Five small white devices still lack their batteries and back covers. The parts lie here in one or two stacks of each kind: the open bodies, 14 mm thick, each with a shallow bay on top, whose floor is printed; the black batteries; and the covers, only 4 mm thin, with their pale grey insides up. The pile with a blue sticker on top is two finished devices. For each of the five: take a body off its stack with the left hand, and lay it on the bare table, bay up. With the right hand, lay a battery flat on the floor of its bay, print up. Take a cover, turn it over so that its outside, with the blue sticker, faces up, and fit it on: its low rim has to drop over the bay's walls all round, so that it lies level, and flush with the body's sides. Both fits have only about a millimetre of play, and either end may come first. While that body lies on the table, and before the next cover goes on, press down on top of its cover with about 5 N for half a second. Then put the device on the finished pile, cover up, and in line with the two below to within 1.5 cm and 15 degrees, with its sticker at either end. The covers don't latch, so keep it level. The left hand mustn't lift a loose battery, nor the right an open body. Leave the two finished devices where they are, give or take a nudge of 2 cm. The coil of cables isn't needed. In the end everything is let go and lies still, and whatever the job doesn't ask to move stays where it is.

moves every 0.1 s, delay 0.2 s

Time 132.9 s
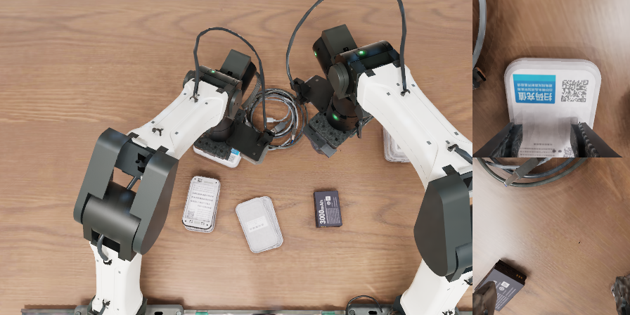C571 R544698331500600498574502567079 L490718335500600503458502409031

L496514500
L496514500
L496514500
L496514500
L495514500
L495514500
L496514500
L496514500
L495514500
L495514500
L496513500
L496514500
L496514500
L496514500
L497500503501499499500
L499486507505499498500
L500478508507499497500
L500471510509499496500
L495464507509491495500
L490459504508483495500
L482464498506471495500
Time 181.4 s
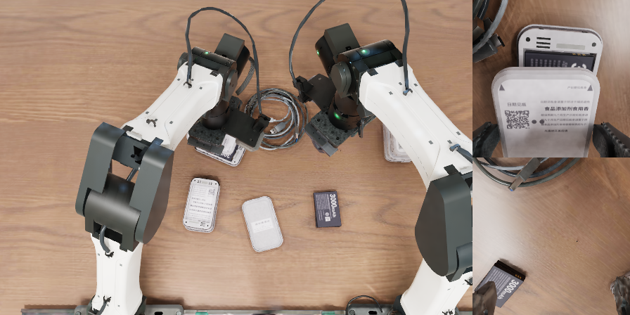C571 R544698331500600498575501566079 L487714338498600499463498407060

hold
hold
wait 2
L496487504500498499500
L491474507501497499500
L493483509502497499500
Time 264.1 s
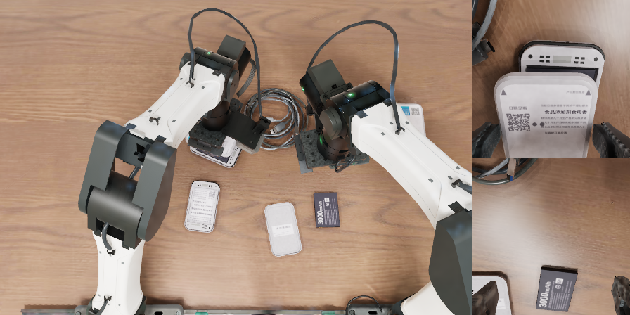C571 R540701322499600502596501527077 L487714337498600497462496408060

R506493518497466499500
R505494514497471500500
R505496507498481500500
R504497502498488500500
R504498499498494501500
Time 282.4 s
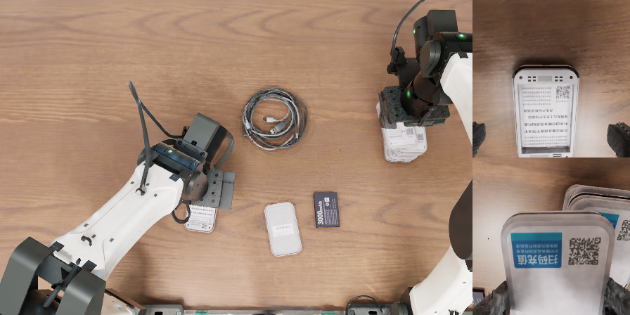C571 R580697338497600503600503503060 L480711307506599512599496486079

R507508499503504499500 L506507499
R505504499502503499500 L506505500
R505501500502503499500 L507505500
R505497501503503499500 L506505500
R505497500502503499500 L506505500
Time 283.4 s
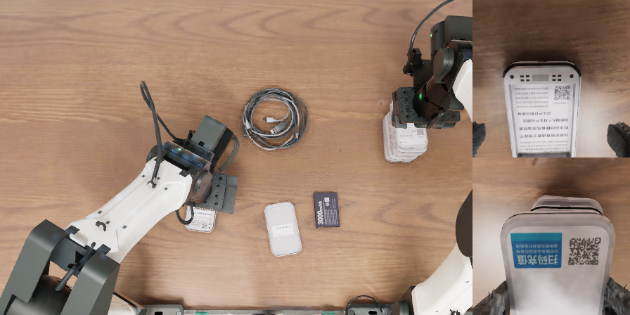C571 R582701339499600506600501501060 L481714306504600509599497484079

R504496499501503500500 L501499502
R504496499 L501499502
R503496500 L501499502
R502496500 L501498502
R500496500 L501498501
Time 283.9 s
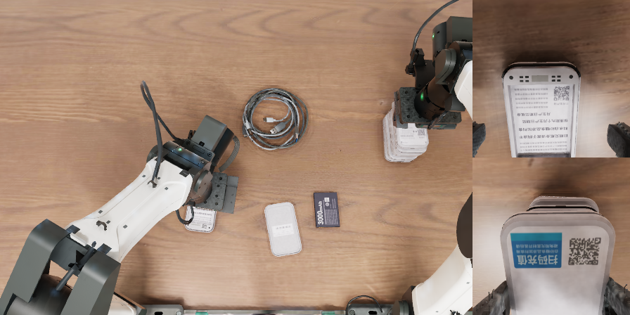C571 R583701339499600507600501498060 L481714306504600509599497484079

R500497500 L501498502
R500496501 L501498502
R500497501 L501499501
R500497502
R500497502
R500497502
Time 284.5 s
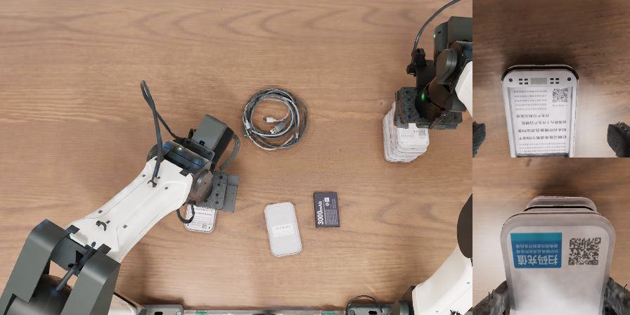C571 R583701339499600507600501498060 L482714306505599510599497484079

R500497502
R500497502
R500497501
R501498501
R500498501
R500498501
R500498501501500500525
R500498501501500500525
R500499501500500500514
hold
R500503500
R500503500
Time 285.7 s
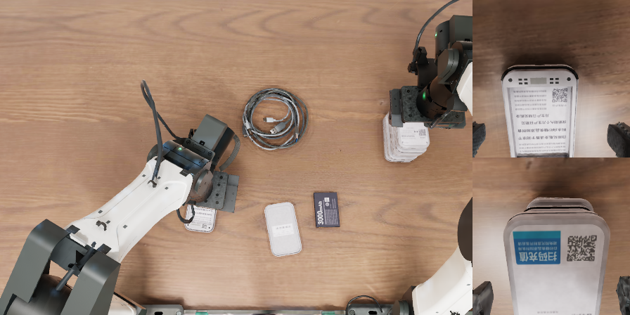C571 R583700339499600508600501498083 L482714306505599510599497484079

R500496500502500500500
R500488501504500499500
R500479500506500499500
R500472500509500499500
R490472492507499500480
R480475482505498501480
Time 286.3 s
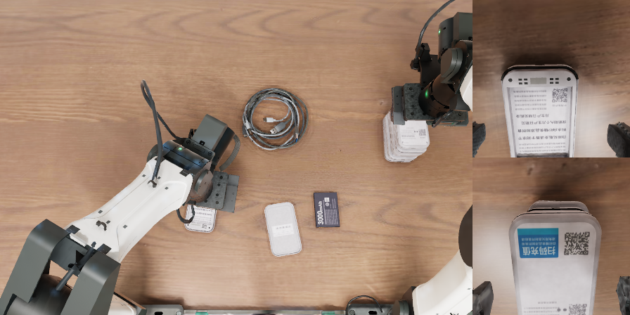C571 R583695340500599514600500498083 L482714306505599510599497484079

R461495466503497503490
R445514453501497504500
R437526447500497505500
R438528447501498505500
R440528447501500506500
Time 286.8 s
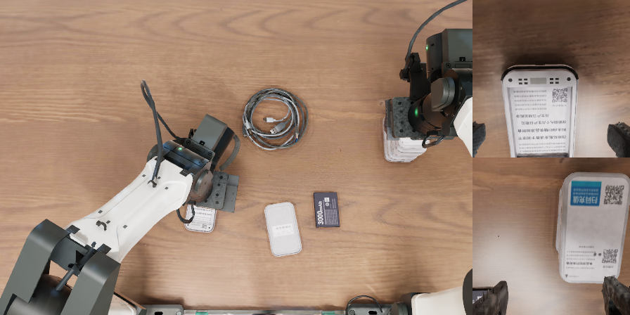C571 R569690327498598522600502504064 L482714306505599510599497484079

R442528446501501505500
R448532449501502504500
R453536452500503504500
R473542467499505502500
R489546480498506500500
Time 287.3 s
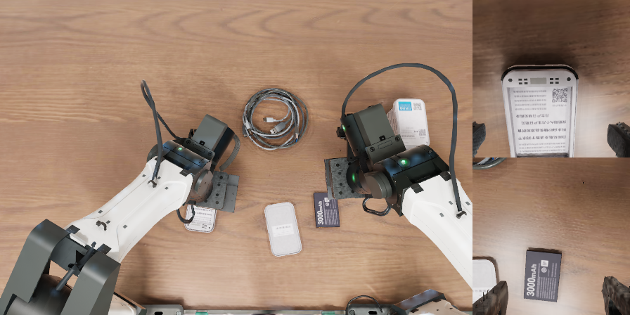C571 R543700307489596527599508513064 L482714306505599510599497484079

R502541487495506497500
R507537486491503494500
R507529487491502494500
R505523489493501495500
R504518491495500496500
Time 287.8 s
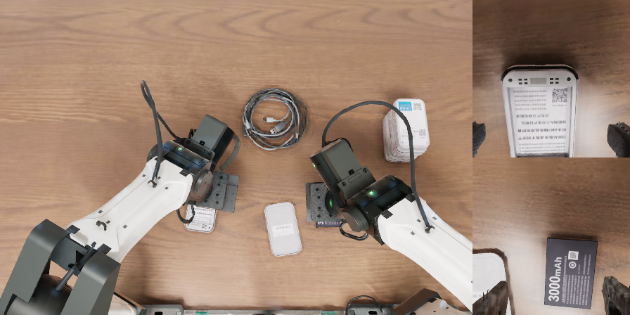C571 R541711303490597524599508507064 L482714306505599510599497484079

R503516492496500496500
R503514492496499497500
R503513492497499497500
R502513493497499497500
R502513493497500497500
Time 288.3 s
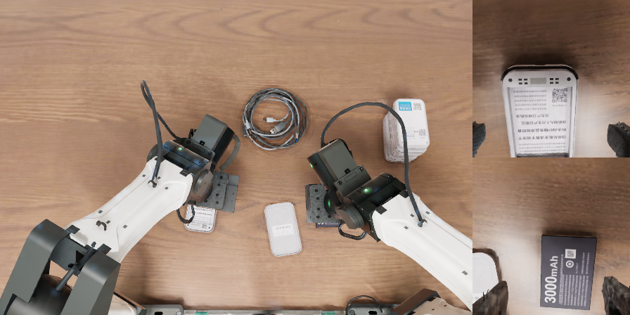C571 R541712302492597523600507506064 L482714306505599510599497484079

R502511493497500498500
R502506496
R501502498
hold
hold
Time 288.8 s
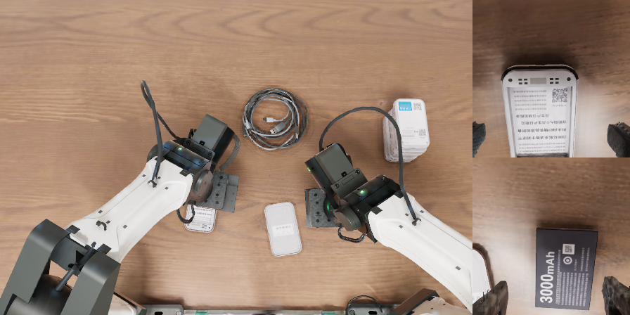C571 R541715301494598520600505507064 L482714306505599510599497484079

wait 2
R501507497497502499500 L498509496497499502500
R502514495494505498500 L498517491493497504500
R503517493493505497500 L496522489491497505500
R503514494494503497500 L495522490491497505500
R502509496496502498500 L495515493494498503500
R502506497497501498500 L496510495496498502500
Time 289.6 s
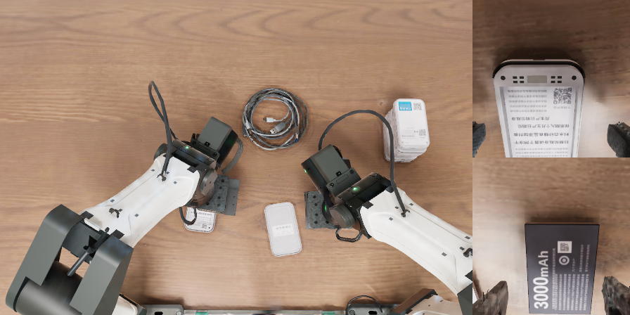C571 R543720298498599514600502502064 L481719304500600502599500485079

R501503499 L498505497
L498504497
L498504497
L498503497
L498503497
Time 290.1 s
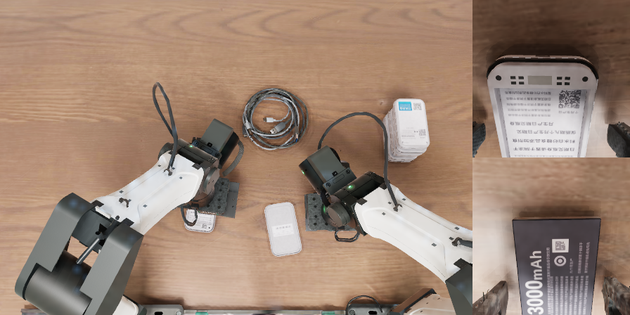C571 R543722298500599511600500502064 L481721303499600500599501486079

L498503497
L498503498
L499502498
hold
hold
hold
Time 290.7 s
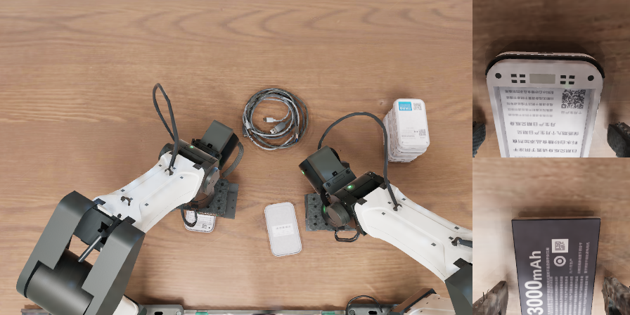C571 R543722298500599511600500502064 L480722303498600499599501487079

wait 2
R499499501500500500476 L500500500500501500473
R499499501500500500476 L500500500500501500473
R499498501501500501489 L500500500500501500486
R499498501501500501493 L500500500500500500492
R499499501501500501493 L500500501500500500492
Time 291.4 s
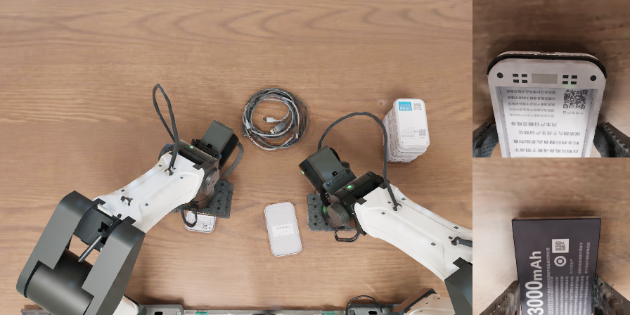C571 R543722298500599511600500501047 L480722303498600499599501487060

R499499501501500501493 L500500500500500500492
R497492503503500502490 L502493503503501499490
R495486506506500504490 L503487506505501497490
R494478509509500506490 L505479509508500495490
R493473511511500507504 L506471512511500494490
R497474508506492503500 L506469514509509496490
R501477506501484497490 L505472516506518498490
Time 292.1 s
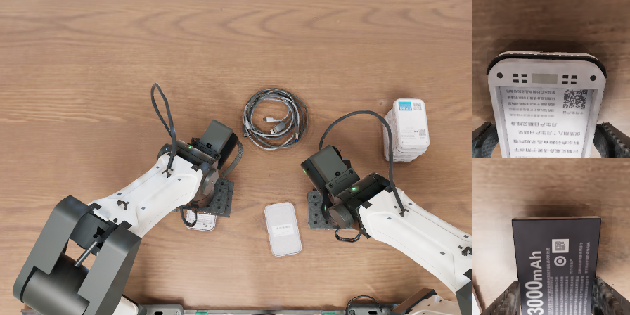C571 R542717300495598518600504502047 L481718304501600503599499487060

R504483507497472494490 L507478523505530501490
R505487509495464493490 L508481530506539501490
R507494508493458493504 L506487531504544503490
R506498505491455493500 L503492529502547504490
R505498504490455495490 L504492530503548504490
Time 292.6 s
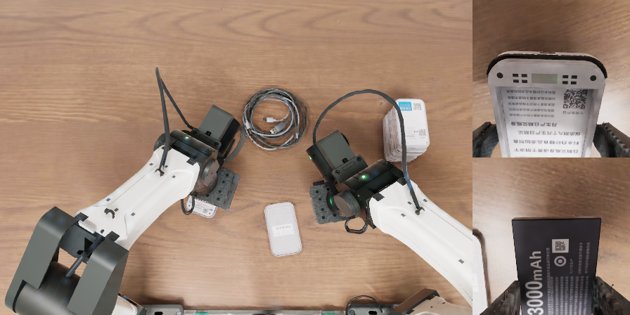C571 R544710302500599512595497530047 L484713311503600507589500455060

R504497505490457497490 L505491531503549503490
R503498504492463500490 L505490530503549503490
R502499503493469502504 L504491530503549503490
R499500501495479502500 L504491530502550503490
R498500500496487503490 L504491530502550503490
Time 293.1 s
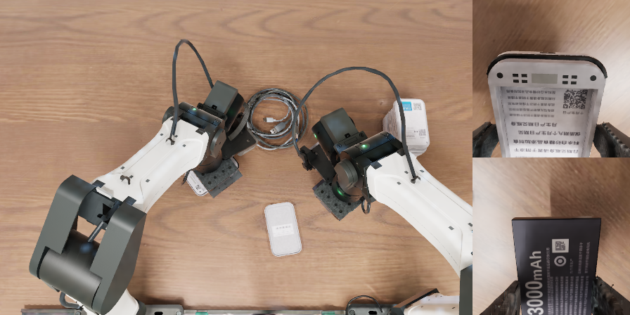C571 R547709304503600501572497570047 L485713320502600506550504414060

R497501499497493503490 L504491531502550503490
R497501499497496503490 L503491530502550502490
R497501499498498503504 L503494529502548502490
R497501499498498503500 L502497528502546502490
R498500499498499502490 L502508522502537502490
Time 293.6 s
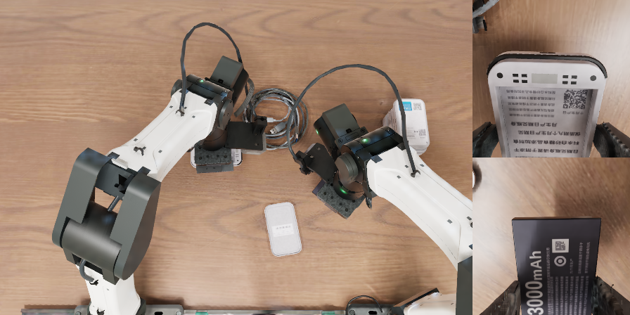C571 R547709304503600500564498577047 L487712331501600504493504400060

L500518517502528501490
L497520509499517502490
R500500500500500501504 L495519504497509502490
L494513501497505502490
R500500500500500500490 L495507502498502501490
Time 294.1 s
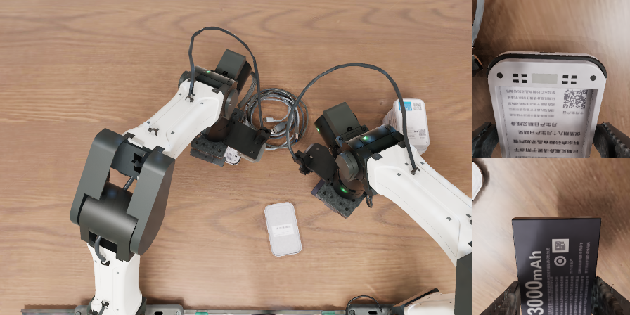C571 R547709304501600498563501577047 L488719334500600501461501408060

L496503503
L496502504
R500500500500500500504 L497502504
L497501504
R500500500500500500490 L497501504500501501516
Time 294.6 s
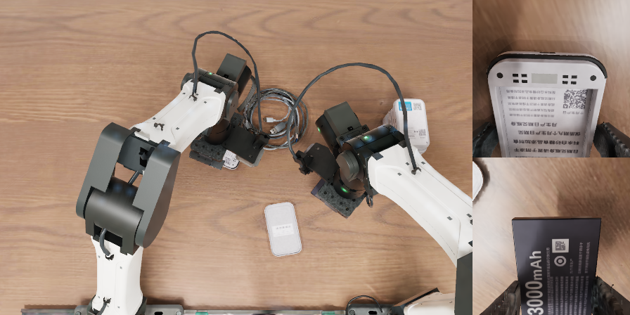C571 R547709304501600498563501577047 L488721334499600499459499409060

L496501504500501501516
L497501504500501500512
R500500500500500500504 L497499504
L498498504
R500500500500500500490 L500498503
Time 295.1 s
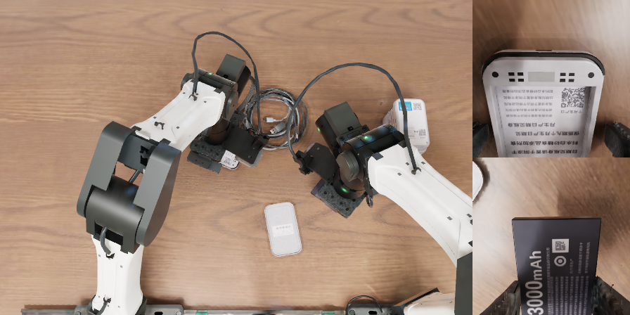C571 R547709304501600498563501577047 L487722334499600499459498409075

L502490505503500499500
L503483507505500498500
R500500500500500500504 L504473509508500497500
L505464510510500496500
R500500500500500500490 L502455509512493490500
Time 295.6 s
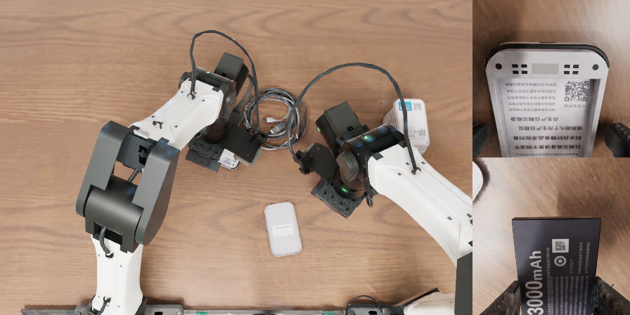C571 R547709304501600498563501577047 L487722335499600499459499409075

L498451506512486485500
L492457500511477477500
R500500500500500500504 L489467492508471472500
L489473486505470467500
R500500500500500500490 L492473484504470464500
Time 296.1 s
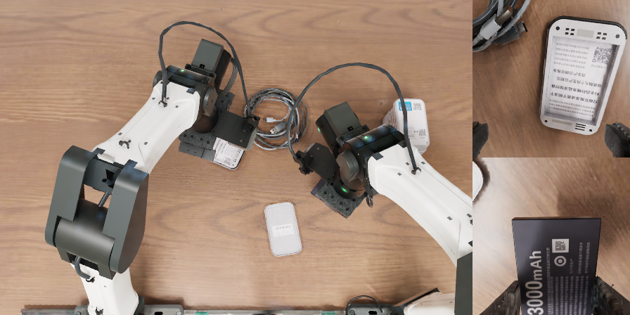C571 R547709304501600498563501577047 L483708339515597519477522405075

L493471484504471462500
L494469483504473460500
R486498510501498499504 L493468482503476458500
R472495520502496499500 L493468481503478456500
R455493533503493499490 L492467481503482454500
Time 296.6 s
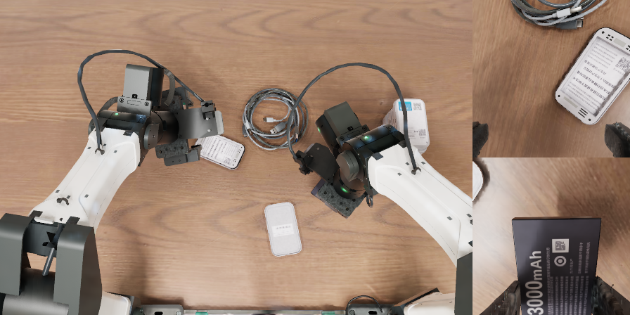C571 R546709305501600498563501578047 L475698338543579544526536411075

R447492538504492498490 L492466479502486452500
R443491541504492497490 L490463477502492450500
R443491542505492496504 L489461475503497449500
R443491543506492496500 L486457472502505451500
R444492544506492496490 L484456468499512453500
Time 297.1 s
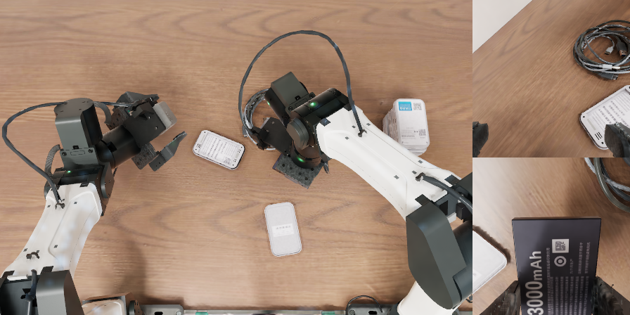C571 R523705321500600501552499586047 L464684338562536570564528428075

R446496540506492496490 L487461468495518462500
R447500537506492497490 L491476468486522469500
R459512521504494497504 L501491473483519479500
R469522508503496497500 L506501480482514485500
R482525498502498497490 L508501486488509491500
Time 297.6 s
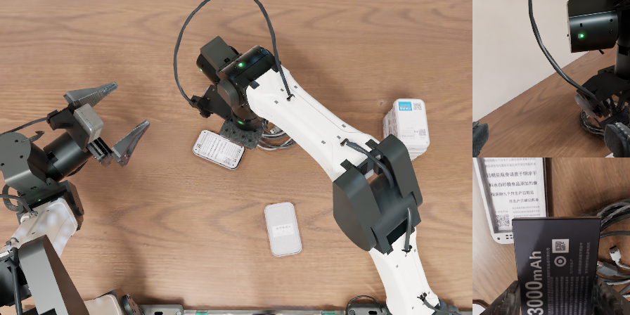C571 R499704337501600506542494590047 L454667333577500564563512423075

R487523496502500497490 L506500491493505495500
R492517498502501498490 L504500494495503497500
R498516496500501496504 L503500495496502498500
R501515496500501496500 L503499496
R501513497500501496490 L502497497
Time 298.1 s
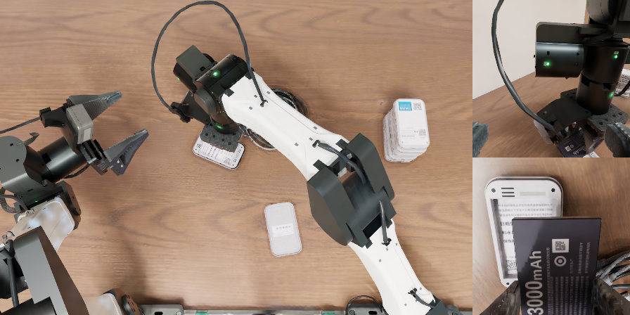C571 R494710337501600507539493592047 L456668330581501558558498419075

R501510497501501497490 L502497497
R502509497501501497490 L501499498
R502509497501501496504
R502509497500501496500
R502507498500501497490
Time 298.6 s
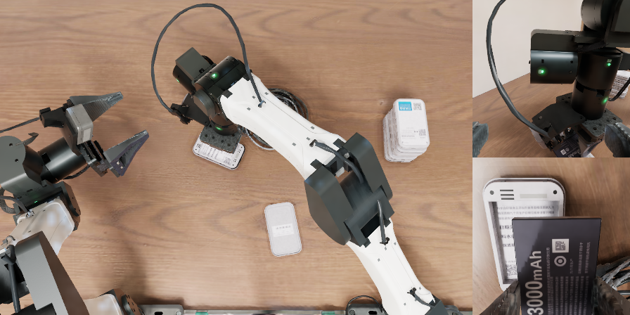C571 R494711336502600507540493592047 L456667329582501557557499418075

R502506498
R502504499
R501502500500500499504
hold
R500501499500500500490
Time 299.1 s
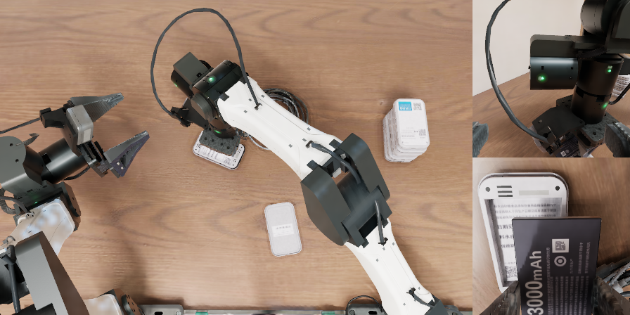C571 R494712336504600507540491591047 L456667329582501557557498418075

hold
hold
R499498501500500501504
R499498501
R506485502501500500490
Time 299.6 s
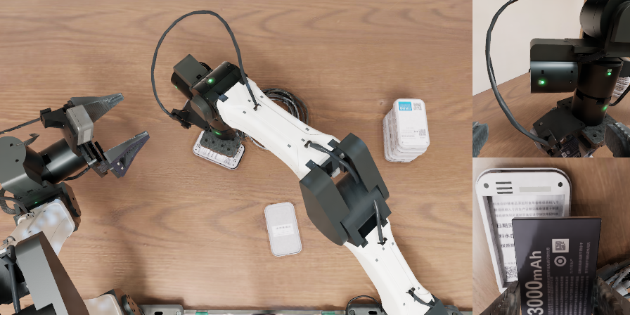C571 R494713336505600507540492591047 L456667329582501557557498418075

R512473503
R507479501
R497485501503499501504
R492491501504499502500
R490497501504499502490
